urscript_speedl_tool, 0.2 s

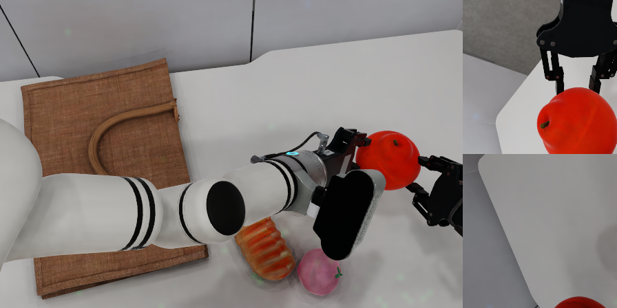R 262 641 289, -30 58 76, -22 73 -64, 35. L 175 631 317, 62 61 49, -21 74 -64, 35. Camera 782, 0 89 45, 100 0 0

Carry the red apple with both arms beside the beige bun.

speedl(in_tool([0.087, 0.081, 0.006, 0.04, 0.05, 0.05]), a=5) # right
rq_move(114) # right
speedl(in_tool([0.037, 0.078, 0.079, -0.06, 0.12, 0.05]), a=5) # left
rq_move(115) # left
